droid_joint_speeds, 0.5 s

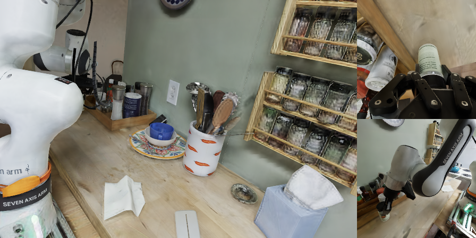R joints 48 18 8 -130 -1 173 -7, 348 543 102, 19 38 -90, -89 46 0, 46. Camera -84 -513 495, 69 62 -37, 71 -68 17

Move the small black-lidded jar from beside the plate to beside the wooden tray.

[0.07, 0.10, -0.06, 0.08, -0.03, 0.02, 0.07, 0.93]
